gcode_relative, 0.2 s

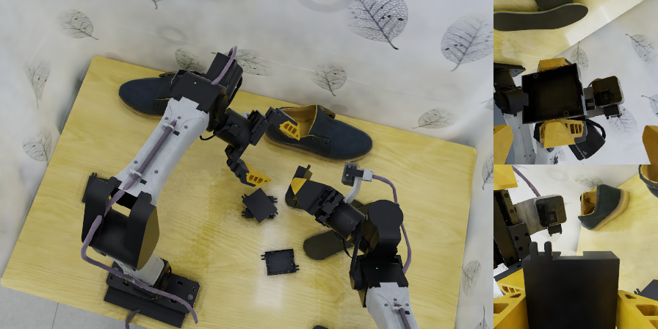R 269 -8 187, 39 90 -21, 19 -30 -93, 52. L 300 50 225, -7 -87 -48, 86 -30 42, 90. Camera 29 23 1051, 27 9 -96, 32 -95 0

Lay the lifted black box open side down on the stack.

T1 G91 G1 X-8.9 Y5.8 Z-8.6 A-7.9 B2.2 C-0.6 S11.8
T2 G91 G1 X5.6 Y14.9 Z-2.4 A4.2 B-6.1 C-4.1 S83.4
